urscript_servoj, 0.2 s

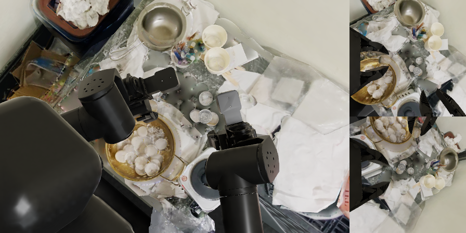R joints -20 -32 46 -105 -4 69 33, 396 -127 97, 20 30 -93, 84 -55 0, 56. L joints 1 1 -34 -109 -47 89 -43, 322 67 90, 22 -15 -96, -55 -84 0, 39. Camera 133 -174 1351, 16 14 -98, 64 -77 0
servoj([-0.3513, -0.5545, 0.7944, -1.8341, -0.0672, 1.2029, 0.5675]) # right
rq_move(103) # right
servoj([0.0236, 0.0102, -0.5945, -1.9094, -0.8190, 1.5588, -0.7561]) # left
rq_move(150) # left

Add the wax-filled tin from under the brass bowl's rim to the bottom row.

rq_move(101) # right
servoj([0.0207, 0.0100, -0.5716, -1.9274, -0.5833, 1.5041, -0.5268]) # left
rq_move(165) # left
